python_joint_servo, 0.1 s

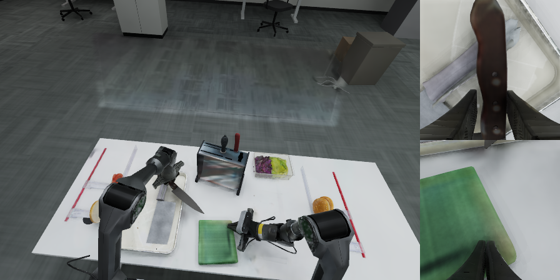R joints 15 110 -24 -61 -53 7, 241 -71 36, 26 78 -56, 95 -30 1, 0. L joints -12 119 -86 3 58 -68, 409 211 70, 8 8 -99, 79 -61 1, 26. Camera -57 24 897, 66 2 -75, 6 -100 3
right.servo_j([0.256, 1.914, -0.411, -1.063, -0.930, 0.130])
right.gripper.move(0.000)
left.servo_j([-0.218, 2.069, -1.504, 0.057, 1.009, -1.189])
left.gripper.move(0.026)

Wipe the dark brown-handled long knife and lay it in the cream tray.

right.servo_j([0.259, 1.916, -0.407, -1.072, -0.906, 0.129])
left.servo_j([-0.207, 2.046, -1.484, 0.056, 1.004, -1.137])
left.gripper.move(0.000)
